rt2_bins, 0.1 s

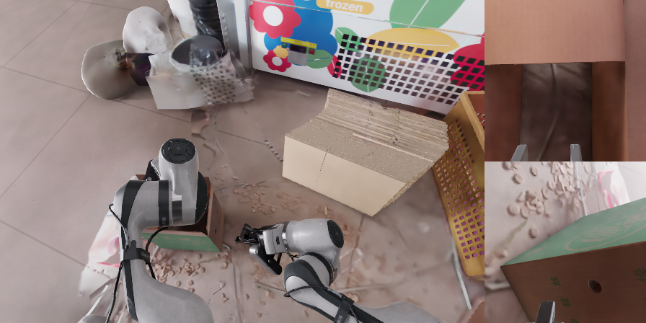R 365 -91 179, 7 79 -61, 39 54 74, 0. L 437 86 316, 2 29 -96, 100 -2 2, 35. Camera 154 -207 1097, 49 12 -87, 6 -99 -10

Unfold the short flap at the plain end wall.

0 128 128 128 128 128 128 255 128 129 128 129 128 128 156
